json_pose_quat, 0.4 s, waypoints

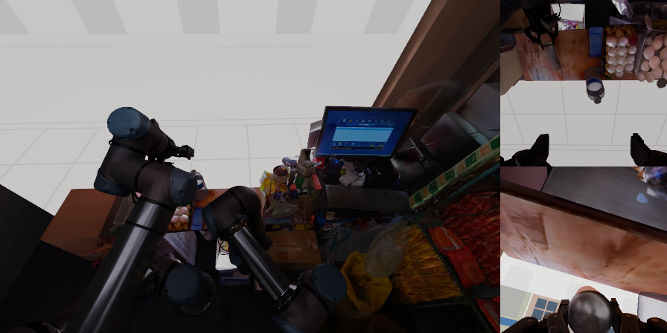R 412 118 80, 91 13 -38, -23 94 -23, 47. L 380 293 614, 48 -2 -88, 0 100 -2, 87. Camera -118 37 1161, 64 -2 -77, -2 -100 1
{"right": {"position": [0.412, 0.118, 0.080], "rotation": [0.555, -0.164, 0.815, -0.030], "gripper": 0.047}, "left": {"position": [0.380, 0.293, 0.614], "rotation": [0.246, -0.003, 0.969, -0.010], "gripper": 0.087}}

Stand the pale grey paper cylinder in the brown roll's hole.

{"right": {"position": [0.346, -0.013, 0.133], "rotation": [0.297, -0.359, 0.869, -0.164], "gripper": 0.007}}
